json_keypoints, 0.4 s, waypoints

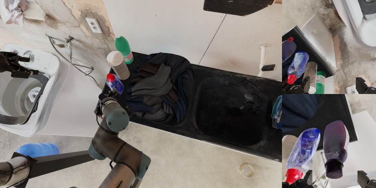R 510 -112 250, 31 59 -74, -91 41 -5, 87. L 550 210 409, 43 -26 -87, 53 85 1, 88. Camera 389 -446 960, 26 20 -94, 28 -95 -13
{"right": {"points": [472.5, -183.1, 339.1, 558.6, -133.9, 252.9, 460.8, -89.9, 247.2]}, "left": {"points": [498.6, 240.4, 513.5, 578.4, 255.2, 410.1, 521.2, 164.1, 408.8]}}

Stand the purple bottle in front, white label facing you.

{"right": {"points": [462.0, -204.1, 367.9, 547.5, -154.9, 280.9, 449.1, -111.7, 275.2]}, "left": {"points": [498.0, 239.9, 514.0, 578.4, 254.9, 411.1, 521.3, 164.0, 409.2]}}
